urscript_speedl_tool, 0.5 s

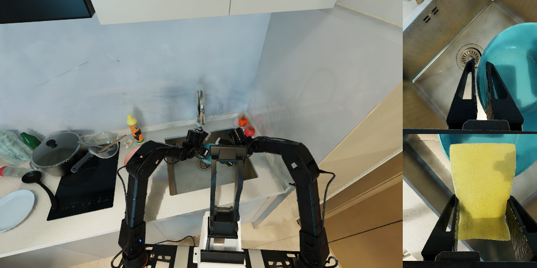R 112 757 481, -45 85 27, 49 -2 87, 42. L 8 764 562, 35 67 66, 81 13 -57, 6. Camera 883, 0 76 65, 100 1 0

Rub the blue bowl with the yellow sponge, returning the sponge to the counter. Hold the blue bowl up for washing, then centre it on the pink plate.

speedl(in_tool([-0.002, 0.002, 0.001, 0.00, -0.01, 0.00]), a=5) # right
rq_move(255) # right
speedl(in_tool([0.000, 0.000, 0.000, 0.00, 0.00, 0.00]), a=5) # left
rq_move(255) # left
